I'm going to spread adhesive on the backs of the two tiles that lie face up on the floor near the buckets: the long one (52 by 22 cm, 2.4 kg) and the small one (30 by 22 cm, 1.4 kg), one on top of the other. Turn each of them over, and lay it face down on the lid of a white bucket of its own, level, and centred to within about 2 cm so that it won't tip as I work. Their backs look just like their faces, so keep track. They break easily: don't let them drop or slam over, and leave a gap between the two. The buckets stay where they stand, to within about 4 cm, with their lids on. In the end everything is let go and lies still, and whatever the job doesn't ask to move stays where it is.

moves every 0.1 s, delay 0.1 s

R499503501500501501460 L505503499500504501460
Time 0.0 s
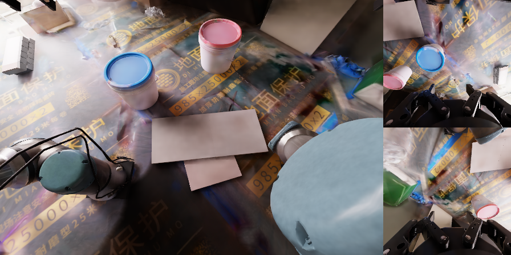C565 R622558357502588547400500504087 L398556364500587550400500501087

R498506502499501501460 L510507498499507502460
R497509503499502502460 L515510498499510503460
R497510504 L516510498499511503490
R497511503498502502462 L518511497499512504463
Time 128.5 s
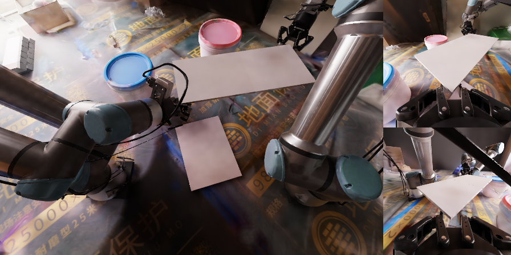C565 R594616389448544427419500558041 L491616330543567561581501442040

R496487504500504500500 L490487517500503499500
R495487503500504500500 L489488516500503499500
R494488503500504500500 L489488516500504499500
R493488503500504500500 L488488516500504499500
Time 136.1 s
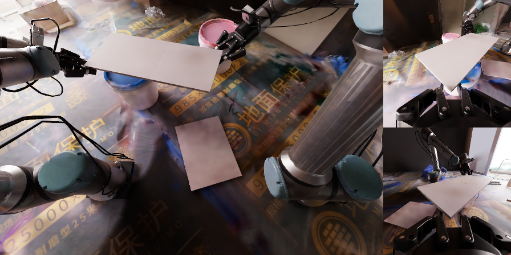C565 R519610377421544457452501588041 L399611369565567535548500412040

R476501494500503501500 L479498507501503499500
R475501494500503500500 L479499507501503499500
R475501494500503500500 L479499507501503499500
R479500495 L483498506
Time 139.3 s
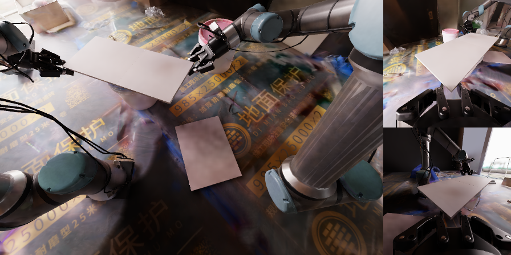C565 R491617370417544466463501593041 L371618375569568527537499407040

R496502499 L500500502
R497502500 L500500502
R497503500 L500501503
R497503500 L501501503
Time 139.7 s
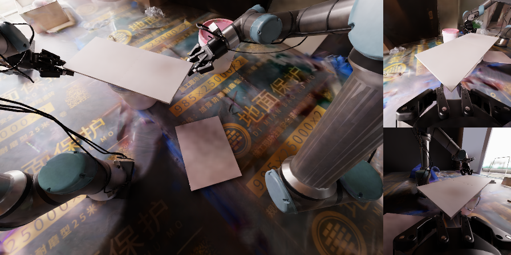C565 R490617370417544466463501593041 L370619375569568527537499407040

R497503500 L501501502
R497503499 L500501502
R497503499
R497502499
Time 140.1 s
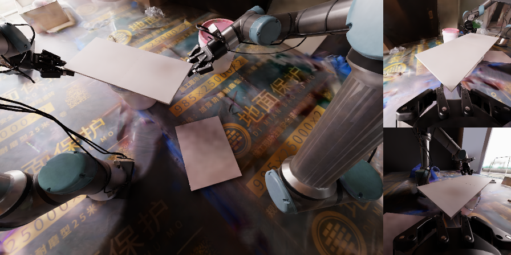C565 R490618370417544466463501593041 L370620376569568527537500407040

R497501500 L501499502
R498500500 L501498502
R498499500 L502498502
R498499500 L502498501
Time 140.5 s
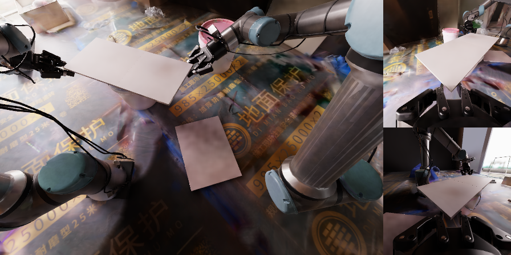C565 R490619370417544466463501593041 L370620376569568527537500407040

R498499500 L502498501
R498499500 L502498501
R498499500 L502498501
R498499500 L502498501
R498499500 L502497501
R498499500 L502497501
R498499500 L502497501
R498499500 L502497501
R498501500 L502499501
R498503500 L502501501
R498504500 L502503501
R499505500 L501504501
R499506500 L501505501
R499507500 L501505501
R500508500 L501506500
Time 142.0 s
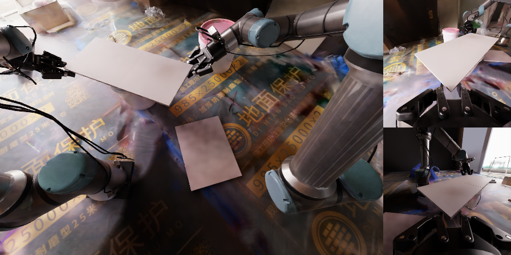C565 R490620370417544466463501593041 L370621376569567527537500407040

R500509500 L501507500
R504508501500500501510 L497506499501501499510
R508507503500500501510 L493504497501501499510
R513503505500501501540 L488501495500501499540
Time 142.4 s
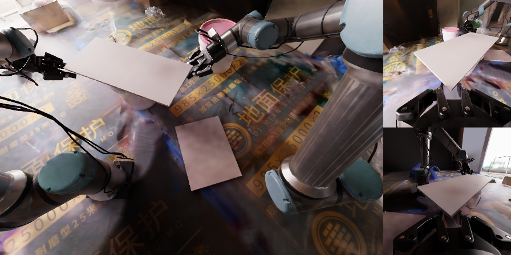C565 R490622370417544466463500593041 L370623376569567527537500407040

R517501507500501500540 L484498494500500499540
R520499508500501500540 L481496493500500500540
R520498508500500500537 L480495493500500500537
R515496508504500501528 L485493494497498497527
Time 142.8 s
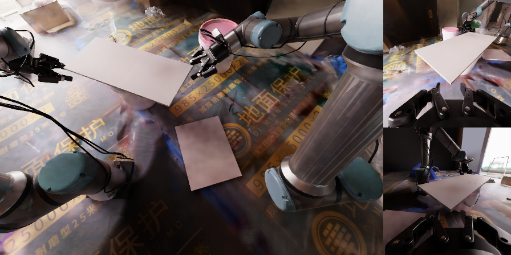C565 R493622371416543467463500593067 L366623374569567527537500407068

R510496508509501503514 L489491495493497494512
R503495507517501505500 L495488496488495490500
R499496507523502507500 L499486498483493486500
R495496506527503509500 L502484499480492483500
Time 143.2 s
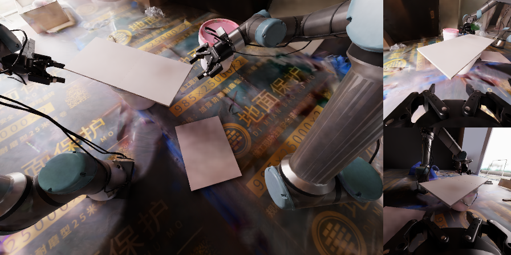C565 R496621373415544470464493593087 L363622372571566525538493408087

R493495506529503510500 L503483500477491482500
R493495505530504512500 L504482502476491481500
R494495505531504512500 L505482504475491480500
R495495504531504513500 L505482508475492480500
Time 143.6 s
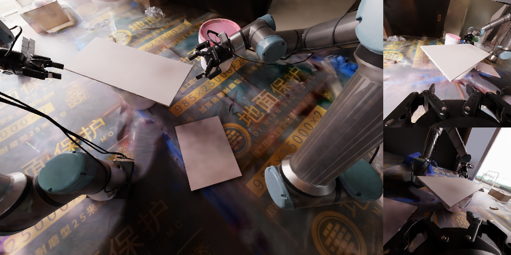C565 R495620375411543485468466588087 L364618372580558518542468415087

R497494503531504513500 L506483510475492480500
R499493500531504513500 L506486514475492480500
R501491498531503512500 L507488517474492480500
R503489495531503512500 L508491520474492480500
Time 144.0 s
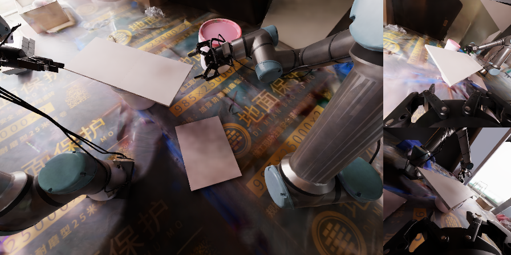C565 R494619376407537497475443578087 L365615374586549513541447426087

R504488492530502511500 L508494523474493480500
R503491492523501508500 L506496519480494485500
R503491489522501507500 L506497520481495485500
R503492487522500507500 L505498521481495486500
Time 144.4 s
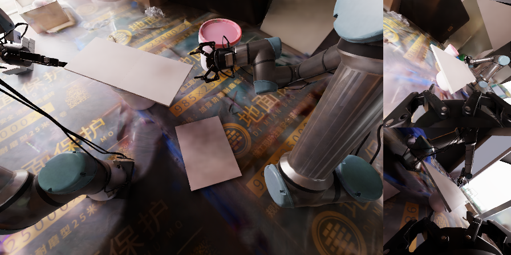C565 R495617375404528507482424562087 L366613378592537509535427441087

R502494488519500506500 L505498518483496488500
R501495484519500506500 L505499519483496488500
R500496482519500506500 L505499519483495488500
R499497480518500505500 L504499519483495488500
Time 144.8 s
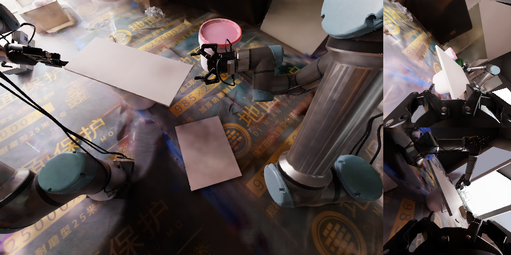C565 R495615372403522511486414548087 L367613382595529507529416454087

R498498478518499504500 L504500518483495488500
R496499476517499504500 L504500517484496489500
R495500475516498503500 L504500516485496490500
R495500475515498503500 L503500515486496491500
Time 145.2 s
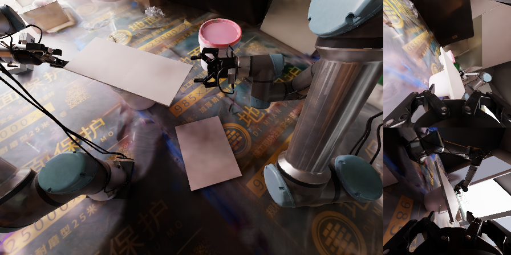C565 R495614367402517514489407534087 L368613386598521507522408468087

R494501476513498503500 L503499514487496492500
R494501478512498502500 L503499512488497492500
R494501479511499502500 L503499511489497493500
R495501481510499502500 L503499510490497494500
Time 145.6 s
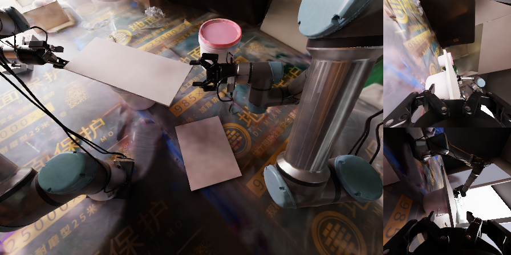C565 R493614362402513514491403523087 L369614389599515508516404479087

R495501483509499501500 L502500509491497495500
R496501485508499501500 L502500509492498495500
R496501486507499501500 L502500508493498496500
R497501489505499501500 L502499507495499497500
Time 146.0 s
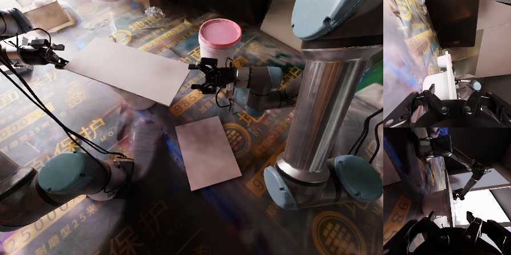C565 R492614358402511515491402515087 L369614391599511509512402487087

R497501490505499501500 L502499506495499497500
R497501491504500501500 L502499505496499497500
R497501491504500501500 L502499505496499497500
R497501492503500500500 L502499505496498498500
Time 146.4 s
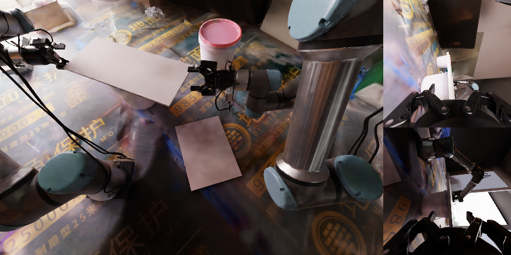C565 R491614355401509515492401510087 L370614392599509510510401491087

R497501492503500500500 L502500505496499498500
R497501493503499500500 L502500505496499498500
R497500493503499500500 L502500505497499498500
R497500494 L502499504497499498500
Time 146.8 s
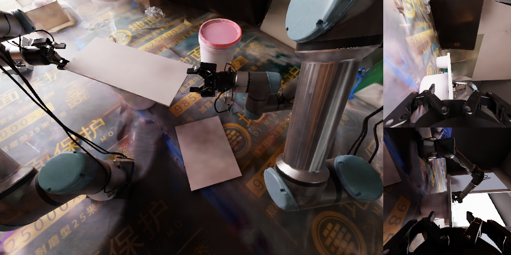C565 R491614354401509515492401508087 L370614393599508510508401494087

R498501494502500501500 L502499504497499499500
R498501495502500501500 L501499504
R498501495 L501499504
R498501495502500500500 L501499504498499499500
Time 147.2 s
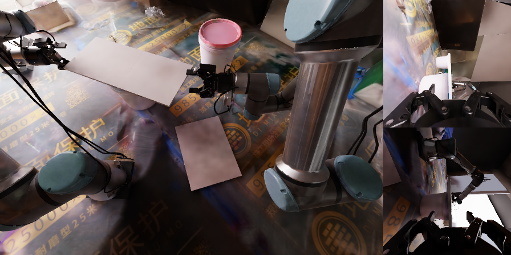C565 R490614352401508514493400506087 L370614393599507511507400496087

R498501496 L501500503
R498501496502499500500 L501500502498499499500
R498501495
R498500495502499500500 L501500501498500499500
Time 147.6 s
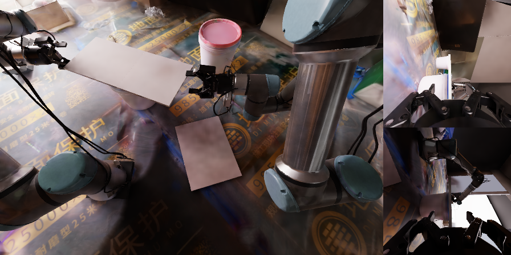C565 R490614352401508515493400504087 L371614394599506511507400498087

R498500495502500500500
R498500495502500501500 L501500501498500498500
R499501496
R499501497
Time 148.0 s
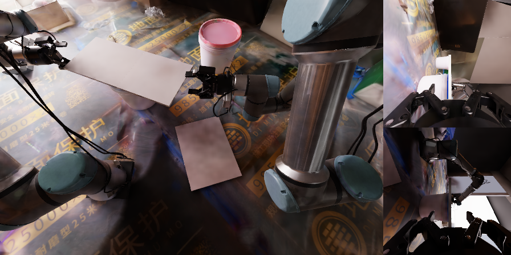C565 R489614351401507514493400502087 L371614395599506511506400500087

R499501498
hold
hold
hold
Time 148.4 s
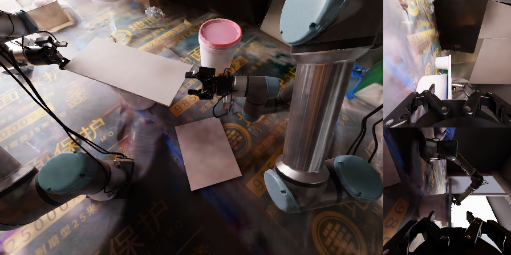C565 R489614350401507515494400502087 L371614395599505511505400501087

hold
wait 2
R496500501 L504500501
R493500501 L507501501
R490500502 L510500501
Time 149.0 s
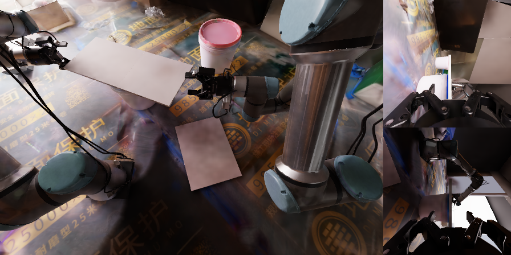C565 R488614350401507514494400502087 L371614395599505511505400501087

R489500502 L512500501
R488501502 L512499501
R489501502 L512499501
R490501501 L511499501
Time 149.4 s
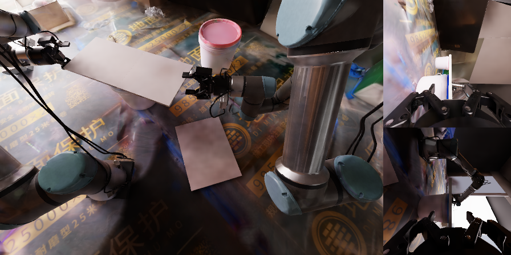C565 R486614350401507514494400502087 L374614395599505511505400501087

R491500501 L510499501
R491500501 L509499501
R492500501 L509500501
R493500501 L508500500
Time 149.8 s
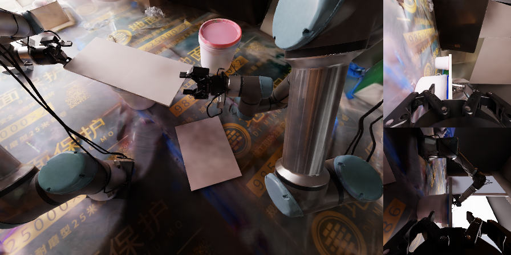C565 R484614351401507514494400502087 L376614396599505511505400501087

R494500501 L507500500
R494500501 L506499500
R495500501 L506499500
R495500501 L505499500
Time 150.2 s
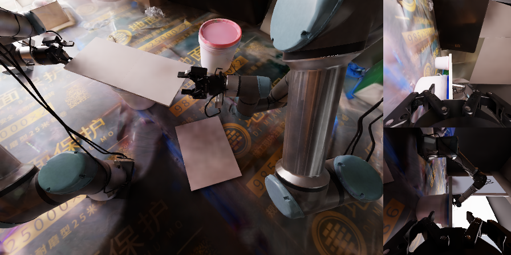C565 R482614351401507514494400502087 L378614396599505511505400501087

R496501501 L505499500
R496501501 L505499500
R496501501 L505499500
R496500501 L505499500
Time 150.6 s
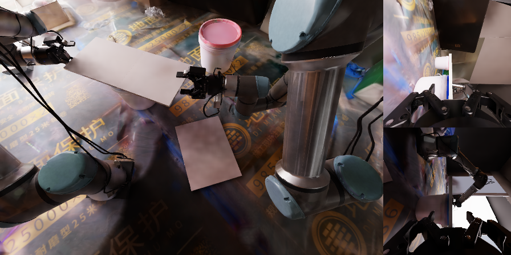C565 R481614351401507514494400502087 L379614396599505511505400501087

R496500501 L505499500
R496500501 L505499500
R496500501 L504499500
R496500500 L504499500
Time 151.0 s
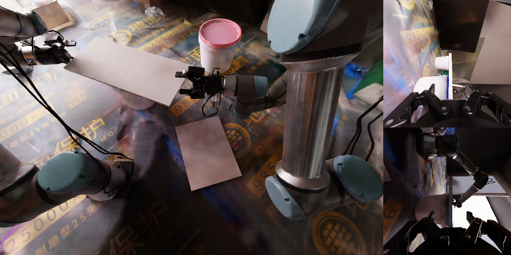C565 R480614351401507514494400502087 L380614396599505511505400501087

R497500500 L503499500
R498500500500500499460 L503499500500500500460
R499500500500500499460 L502499500500500500460
R499500500500500500460 L501499500500500500460
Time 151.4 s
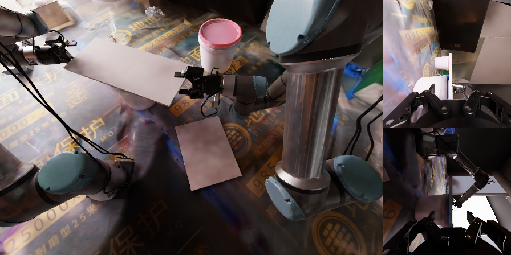C565 R479614351401507514493400502087 L381614396599505511505400500087

hold
R500499500500500500460 L501499500500500500460
R500499500500500500460 L501499500500500500460
R500500500500500500460 L501500499500500500460
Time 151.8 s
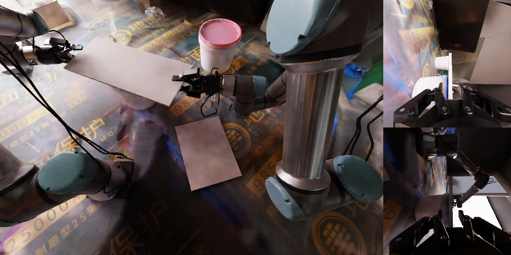C565 R479614351401507514493400502049 L381614396599505511505400500048

R500500500500500500460 L500500499500500500460
R500500500500500500460 L500500499500500500460
R500500500500500500471 L500500500500500500472
R500500500500500500485 L500500500500500500487
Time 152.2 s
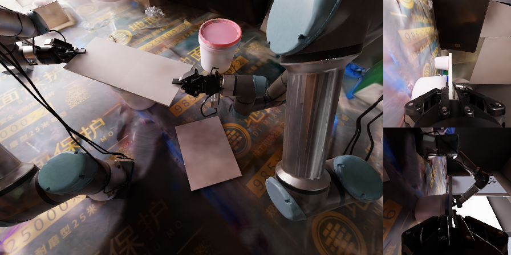C565 R479614351401507514493400502014 L381614396599505511505400500012

R500500500500500500489 L500500500500500500490
R500500500500500500489 L500500500500500500490
R500500500500500500489 L500500500500500500490
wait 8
R501494501 L500495501499500501490
R501488501499500500490 L501489503498500501490
R501484502498500501490 L502486504
R503481504495501502490 L504484508494501502490
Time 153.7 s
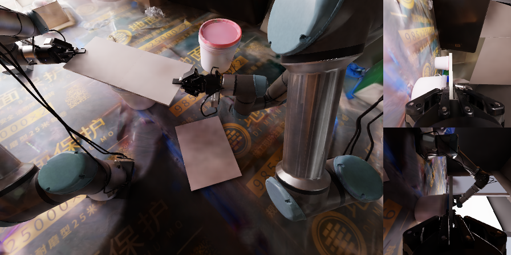C565 R479613352401507515493400502012 L381613396599505512505400501011

R504479505492502502490 L507484512492501502490
R505479507489503503490 L509485515489502503490
R506478508488504503490 L510486517488502503490
R506480508488504503490 L510487517488502503490
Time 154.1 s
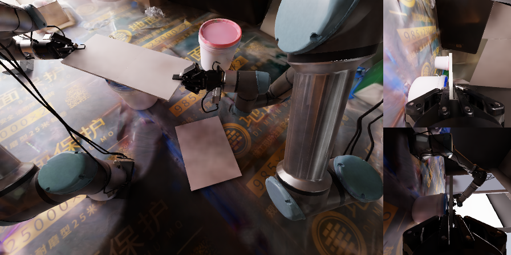C565 R480609353401506515495400508012 L382610398599508510507401507011

R507482509487504503490 L511489517487502504490
R507483510487504504490 L511491518487502504490
R508485510486504504490 L512493519486503504490
R508485511485504504490 L513494520485503505490
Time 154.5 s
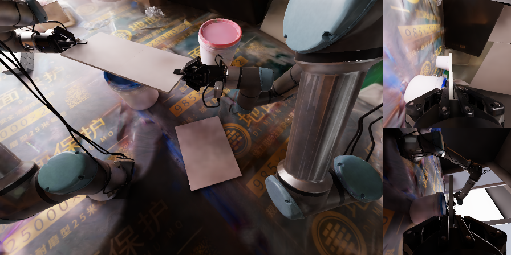C565 R481604355402505518498402519012 L385608402599512508510402518011

R509485512485505505490 L513495521485503505490
R510486513484505505490 L514496521484503505490
R510486513484505505490 L514496521484502505490
R510487513485504505490 L514497520485502505490
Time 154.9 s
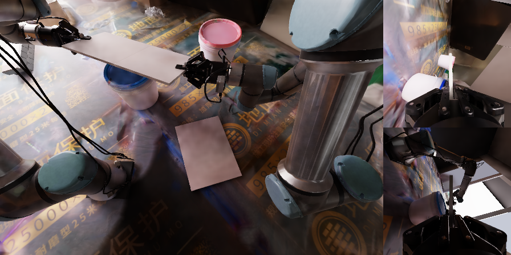C565 R483601357402504521503405532012 L388607407599516503515406530011

R511487513485504505490 L514498520484502505490
R512487514484504505490 L515498520484502506490
R512486515484504506490 L515498520484502506490
R512487514485504506490 L514498518485502506490
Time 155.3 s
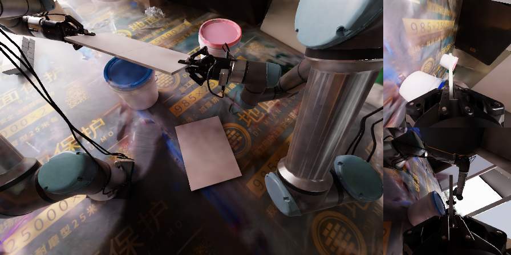C565 R486598360403503524508411544012 L392606411598521499520411542010

R512487514485504506490 L514498517485501506490
R513487515485504506490 L515498517485501506490
R514487515484503506490 L515498517484501506490
R514487515485503505490 L515499516485501505490
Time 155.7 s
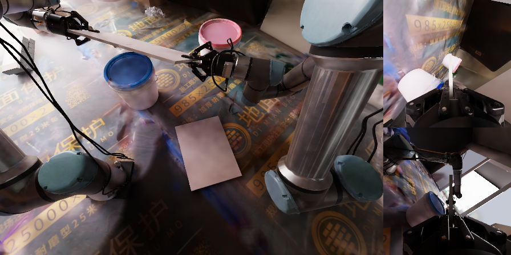C565 R489595363404501527515418555011 L395606415596526495525419553010

R515488515485503505490 L515499515484501505490
R515488515485502505490 L515499515484501505490
R515488515484503505490 L516499514484500505490
R515488515484502505490 L515499514485500505490
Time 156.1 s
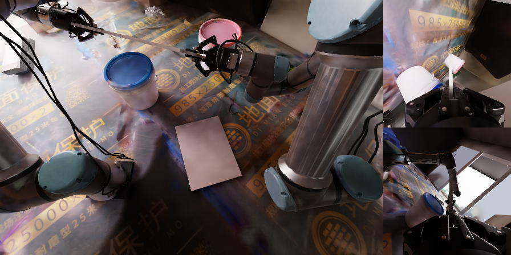C565 R493593367404500529520426565011 L399605419595529490529427563010

R516488515484502505490 L515499513485500505490
R516488515484502505490 L516500513485500505490
R516488515484502505490 L516500512484500505490
R516488515484502505490 L516501512484500505490
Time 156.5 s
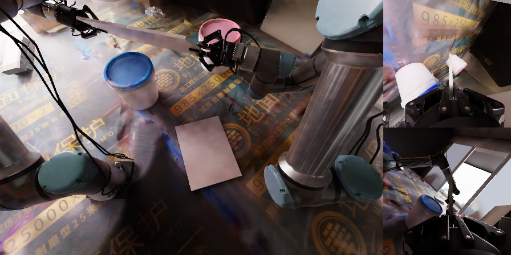C565 R497590371405500532525438575011 L403605422594532486532439572010

R516489515484502505490 L516501511484500505490
R517489515484502505490 L516502510484500505490
R517489516484503505490 L516502510484500505490
R517489515484503505490 L515502509484500505490
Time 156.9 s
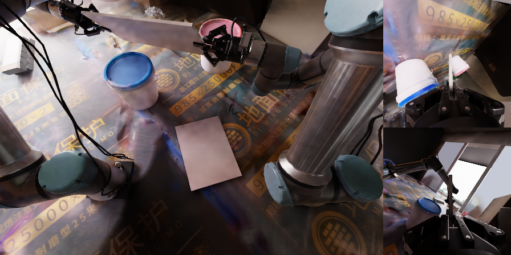C565 R500587374406500533528449581010 L407606424592534482534449579010

R517490516484503504490 L515503509484500504490
R517490516484502504490 L515503508484500504490
R517490516484502504490 L516504508484500504490
R517490515484502504490 L515504507484500504490
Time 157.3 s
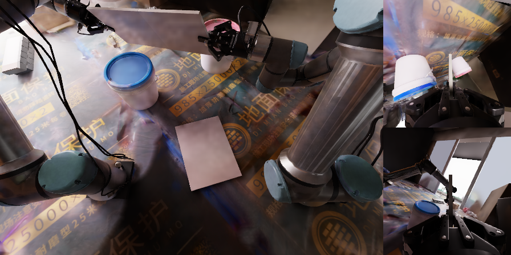C565 R505585378406502535532463587010 L411606426591535476537463585010

R517491515484502504490 L515505506484500504490
R517491516483502504490 L516505506483500504490
R517491516483502504490 L516506506483500504490
R517492516484502504490 L515505505484500504490
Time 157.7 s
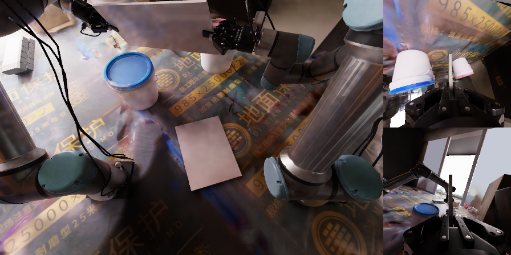C565 R509583382407503537535477591010 L414608427589535472538477590010

R517492516484502504490 L515506505484500504490
R517493516484503504490 L515506504484500504490
R517493516483503504490 L516506504483500503490
R517493515484503503490 L515506504484500503490
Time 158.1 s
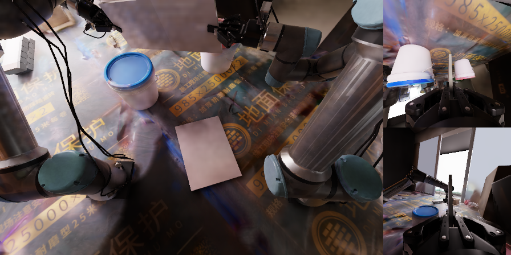C565 R513582385408505538537489592010 L417609428588534467538488592010

R517494515484502503490 L515507503483500503490
R517494516484502503490 L516507503483500503490
R517495516483502503490 L516507503483500503490
R517495515484502503490 L515507502484500503490
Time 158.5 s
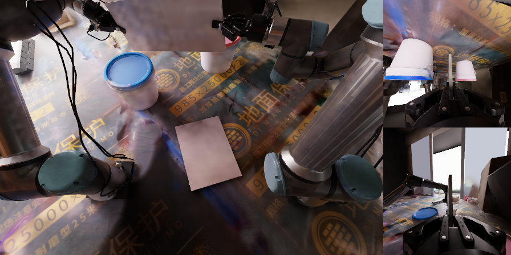C565 R517580389408508539539503592010 L421611428587532463538502592010

R517496516484502503490 L515507502484501503490
R517496516484502503490 L515507502484501503490
R518496516483502503490 L516507501483501503490
R517496516484502503490 L515507501484500503490
